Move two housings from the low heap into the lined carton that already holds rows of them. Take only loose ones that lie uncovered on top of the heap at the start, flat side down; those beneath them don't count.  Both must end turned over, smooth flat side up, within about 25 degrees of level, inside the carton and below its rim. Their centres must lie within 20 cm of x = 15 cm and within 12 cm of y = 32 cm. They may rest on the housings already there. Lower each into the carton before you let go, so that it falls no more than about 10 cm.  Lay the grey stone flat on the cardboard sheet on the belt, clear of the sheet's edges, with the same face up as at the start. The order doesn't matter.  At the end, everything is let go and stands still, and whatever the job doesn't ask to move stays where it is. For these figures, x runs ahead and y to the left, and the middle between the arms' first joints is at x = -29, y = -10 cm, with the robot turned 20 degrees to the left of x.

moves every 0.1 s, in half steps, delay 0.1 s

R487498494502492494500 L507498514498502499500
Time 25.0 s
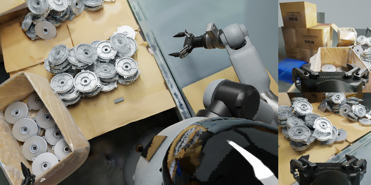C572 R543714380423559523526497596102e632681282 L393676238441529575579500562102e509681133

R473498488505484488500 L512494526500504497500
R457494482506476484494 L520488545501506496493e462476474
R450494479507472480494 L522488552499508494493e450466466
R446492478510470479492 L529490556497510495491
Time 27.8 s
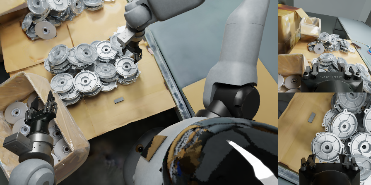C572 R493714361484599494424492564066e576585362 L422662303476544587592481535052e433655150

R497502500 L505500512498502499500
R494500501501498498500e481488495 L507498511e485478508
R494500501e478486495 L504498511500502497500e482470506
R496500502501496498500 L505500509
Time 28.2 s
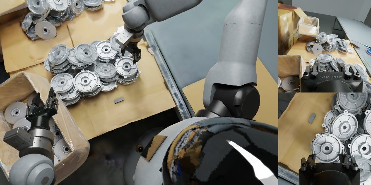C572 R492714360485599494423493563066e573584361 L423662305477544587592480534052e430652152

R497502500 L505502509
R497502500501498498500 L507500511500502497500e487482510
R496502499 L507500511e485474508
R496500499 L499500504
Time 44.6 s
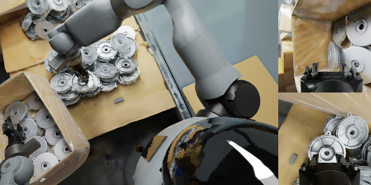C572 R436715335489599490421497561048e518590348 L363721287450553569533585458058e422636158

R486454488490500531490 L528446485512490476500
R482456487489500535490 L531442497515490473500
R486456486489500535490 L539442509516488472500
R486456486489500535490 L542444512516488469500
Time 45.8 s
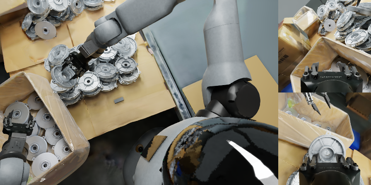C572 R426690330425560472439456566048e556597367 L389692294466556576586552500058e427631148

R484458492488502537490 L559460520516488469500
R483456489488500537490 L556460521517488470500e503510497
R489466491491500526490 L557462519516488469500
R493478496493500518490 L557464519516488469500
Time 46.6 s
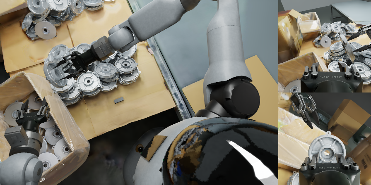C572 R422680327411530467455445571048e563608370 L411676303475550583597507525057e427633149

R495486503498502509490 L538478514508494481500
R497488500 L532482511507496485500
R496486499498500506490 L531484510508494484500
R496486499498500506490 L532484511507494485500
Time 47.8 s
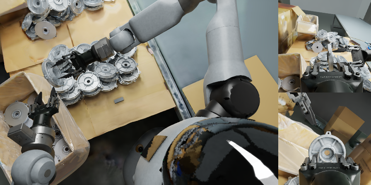C572 R421678327409523466459444572048e562610370 L423667307478546586593482533049e425635151

R496490502 L513494503502498494500
R497492503 L510498501e497490500
R497490503 L506500499e498490499
R496490502 L503504497
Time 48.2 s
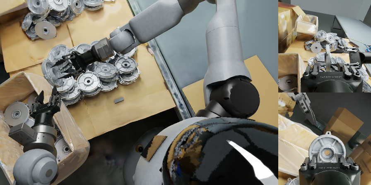C572 R421678327409522466460444572048e562611370 L424666308478545587592480533049e425634152

R496490502 L503504497
R496490502 L501504498
R497492503 L503504500
R497492503 L504504498
R499494502 L504504498
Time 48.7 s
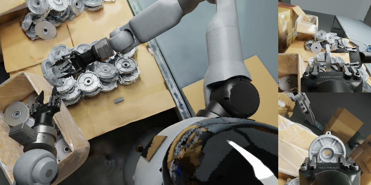C572 R421678327408522466460444572048e562611370 L424666308478545587592480533049e425634152

R499494502 L503504500
R499494502 L501504498
R499494502 L501504498
R499494502 L503504500
R499496502 L503504500
L501504498
L501504498
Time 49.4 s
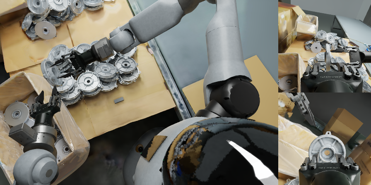C572 R421677327408521466460444573048e563611370 L424666308478545587592480533049e424635153

L501504498
L499510510
L496518523
L494520532498498499490
L490520528497496500490
L492516525499498502493
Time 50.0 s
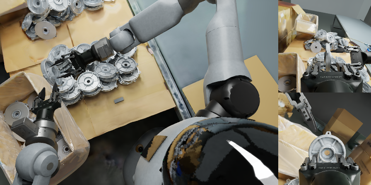C572 R421677328408521466460444573048e563611370 L423669313478546586592480534041e422637157

L493512520
L497510510
L496508507500500500494
L497510510500500500494
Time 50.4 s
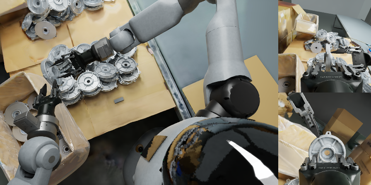C572 R421677328408521466460444573048e563611370 L422671316477546586592480535037e420638161

L497510513
L497510513
L497508510
L499506507500500500471
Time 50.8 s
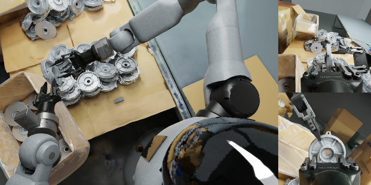C572 R421677328408521466460444573048e563611370 L421672319477545586592480535030e420639163

L500504503500500500471
L502504501498500499481
L502504501498500499492
L500504500500500500492
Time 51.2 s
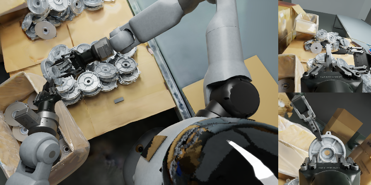C572 R420677328408521467461444573048e563611370 L421672319477545586592480535016e419640164

L501504498500500500492
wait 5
R500498497500500500517
R500498497500500500517
R500500500500500500514
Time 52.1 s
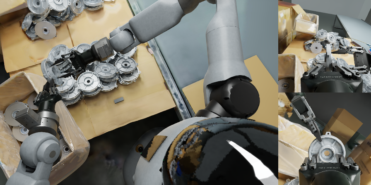C572 R420676327408521466461444573062e563611370 L422674319478546586592480535016e419640164

L497492503
R502506501 L497492503
R502506501 L497492503
R502506501 L497492503
R515504507501504493500 L486494491496504507490
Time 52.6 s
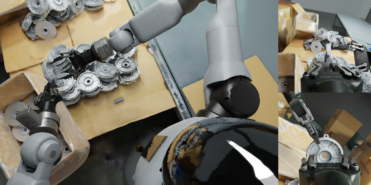C572 R420676327408521466461444573064e564610370 L422674319478546586592480534016e420639163

R528500510502506486500 L477496481493510515490
R541498511503506481500 L460498469491512524490
R548500509502506478500 L457502464487516528490
R547514503502508476500 L455506460484516528490
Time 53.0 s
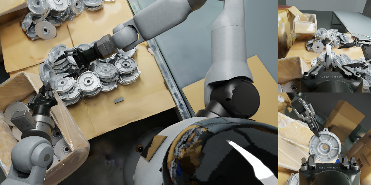C572 R427677330410533471457448574064e569606370 L417674313479549585597497526016e421636159

R542526496502508476500 L452504460484516528490
R542538488501506474500 L454508461484516528490
R540544489501508474500 L454510461486516530490
R540544489502508476495 L455514460486516530490
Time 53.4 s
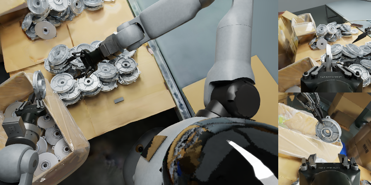C572 R435684330416549478454455576064e574602369 L408675306479554582597521512016e424632153

R540544487502506476495 L455516460484516528490
R537546487501506474495 L457518461484516528490
R537546487501506474500 L456520463484516528490
R539546488502508476500e490498499 L458524463485516527490
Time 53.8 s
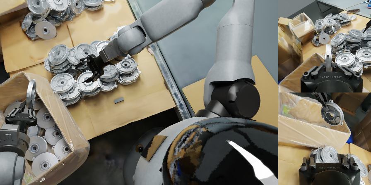C572 R443693328425564483451463579058e573600368 L400679298477558578591541496016e426629148

R539546488502508476500e487500500 L459526465487516528490
R537544484501506477495 L463536466486516530490
R536544485502506476495 L468540470484518528490
R537546487501508474495 L475546474484518528490
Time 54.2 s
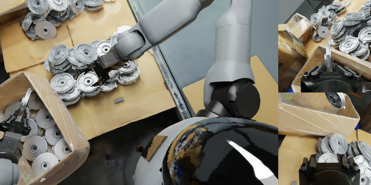C572 R451703327438578489450472582054e568598368 L392686291474561575576561477016e428628146

R536544485502506476500 L474548478484516528490
R537544487502506476500e451472490 L486556483485516527490
R537544487502506476500e442464485 L491558489485516527490
R538546492503506474495 L497560495484518528490
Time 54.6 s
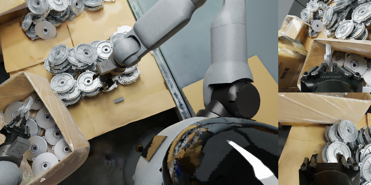C572 R458711324450586492451479584052e560595366 L389695288470563572561570464016e428628146

R536548494503508474495 L498558499484518528490
R535548495502508476494e433472478 L501546498489514519490
R535546493502508476500e425464471 L503532500493510512490
R536546501505508475494 L497526500494508513490
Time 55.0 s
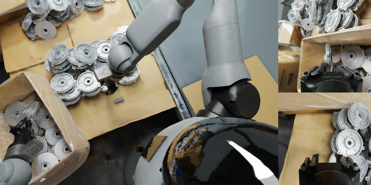C572 R466721322468595496454488588045e547591362 L388705287467564569544575451016e426630149

R535546498503506474495 L500526503494508513490
R535548495502508473493e423484467 L503524500494506510490
R529546496502508476495e418478458 L502518501495504509490
R517528504504502485500 L500512500498502506490
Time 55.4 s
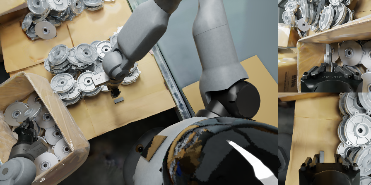C572 R472729321484599498457495590039e536588358 L388708287465564568537576447016e425630150

R515524504502502488495 L502510501497504503490
R520528498500504487500e449486465 L499508502497504503490
R520528498500504487500e442482457 L499508502499502504490
R513520506505502488500 L499506502
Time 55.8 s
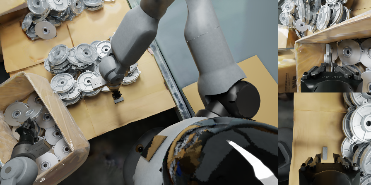C572 R475734320492600498458498591034e527586352 L388710287465564568534576445016e425630150

R506512508502502494500 L502506501499502502490
R506512502501502496500 L502504501497502503490
R507512501501502496500e475496479 L500504500
R507514501502502494500e471494476 L502504501499502504490
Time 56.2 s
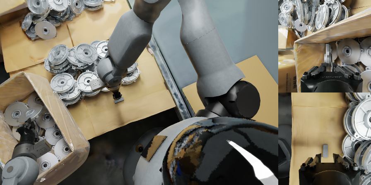C572 R477736320495600499460499592034e522586349 L388711287464565567533576444016e425631151

R507512504502502494500 L502506504
R507512504501502493500 L503506503
R509514502501502493500 L500506500499502502490
R504508501
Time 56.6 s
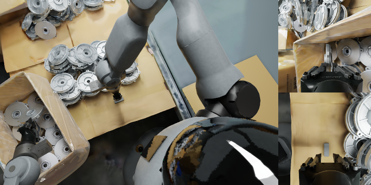C572 R478738320500600500461500592034e518586346 L389712287465564568531576443016e425631151

R503504503
R502502504
R502502504
hold
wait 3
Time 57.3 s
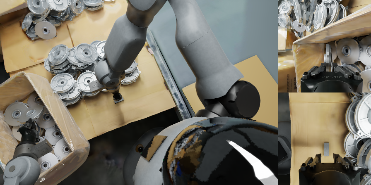C572 R478738320500600500461500592034e517587346 L388712287464565568530576443016e425631151

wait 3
R501512498 L500510503
R501524498 L500520503
R500538500 L502532501
R497546500 L503536500
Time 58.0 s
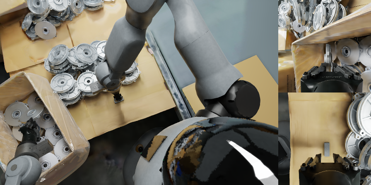C572 R478742320500600500461500592034e515590347 L388715288465564568530577443016e424632153

R500546500 L503538500
R500542500 L501536498
R499534502 L498534499
R499528502e500532513 L500532500
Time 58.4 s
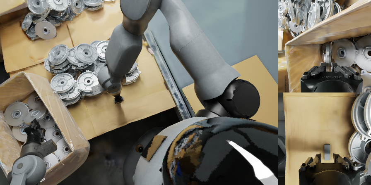C572 R478752320501600500461500592034e513597348 L389723288465564568530576443016e423634155

R499520502e504528514 L500524500
R497516497 L500520497
R496508499499500502474 L498512499500500500540
R496504499499500502474 L501508498500500500540
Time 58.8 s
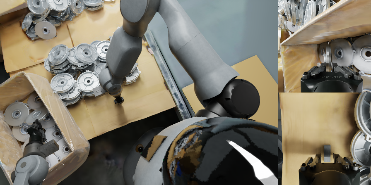C572 R478754320501600500461500592022e512600349 L389725288464564568530577443032e422635156

R496500499499500502482 L501504498500500500536
R498500499500500500490 L503506497500500500516
R498500499500502500490 L503506497500500500505
R498500499500502500490 L503506497
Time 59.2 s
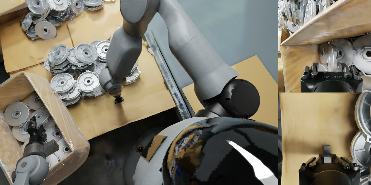C572 R478754320501600500461500592019e512601349 L389726288464564568529577443057e423635156

L503504497
L503504497
R498490499 L507494488
R498480499 L512486479
R498462499 L516474469
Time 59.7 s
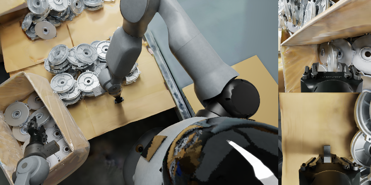C572 R478753321501600500461500592019e513599349 L390724287464564568529577443058e424634153

R500450497 L520466464e526488457
R503436497 L519446469e529486453
R507430495 L518432476
R509422495 L513410487
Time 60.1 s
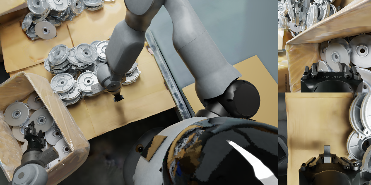C572 R479742320501600500462500592019e518590348 L392714280464564568529577443058e429631146

R512418492 L511400491
R511424493 L509408495
R511434493e524430468 L508424496
R507462495e509452471 L508462496
